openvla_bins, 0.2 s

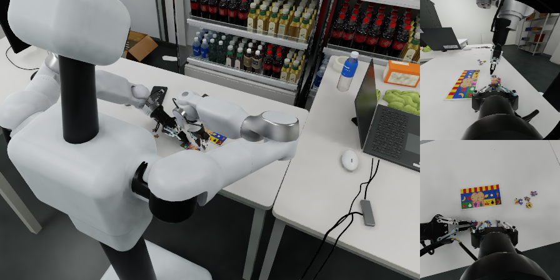R -33 29 1316, 10 55 83, 76 49 -42, 26. L -98 8 1353, 71 71 0, -58 58 -57, 8. Camera 978, 0 -70 -71

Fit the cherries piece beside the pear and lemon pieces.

151 129 125 125 114 130 88 128 128 128 128 128 128 24
